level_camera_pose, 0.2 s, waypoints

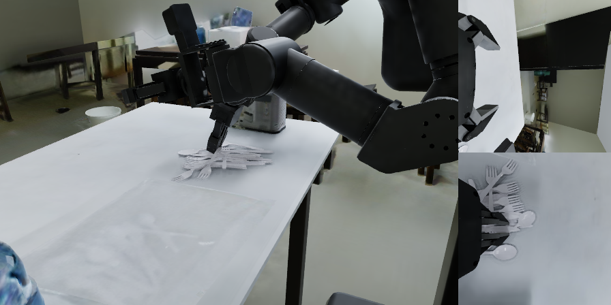R -37 370 976, -32 94 10, 33 1 95, 19. L -172 191 802, -78 30 56, 58 -1 81, 107. Camera 392, 0 37 93, 100 0 0
R491592494468594510533501595019 L457548451422530556558499581107

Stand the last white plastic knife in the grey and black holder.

R491593494467594511532501595000
